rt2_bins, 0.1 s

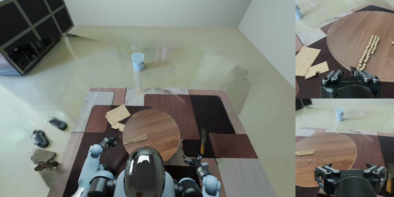R 291 -331 248, 77 22 -60, 26 -97 -3, 104. L 427 305 93, 61 -36 -70, -59 -80 -10, 22. Camera -43 -9 1356, 62 3 -78, 6 -100 1

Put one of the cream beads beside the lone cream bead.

0 128 128 128 128 128 128 0 128 124 125 133 133 116 204
